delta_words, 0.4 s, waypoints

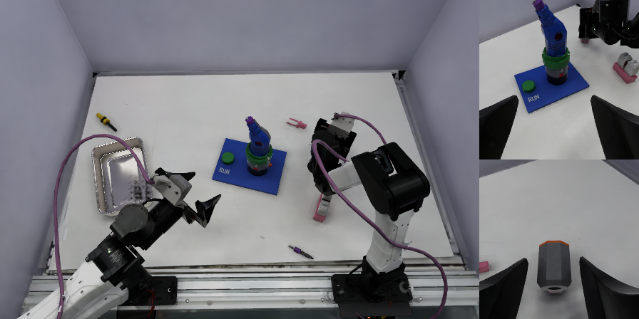R 306 899 607, 48 17 86, 87 0 -48, 61. L -82 747 353, 67 -1 75, 75 -1 -67, 86. Camera 969, 0 87 50, 100 -1 0

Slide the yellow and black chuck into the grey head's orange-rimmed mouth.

R down 16 near 4 ccw 1 close 1 L right 0 open 1
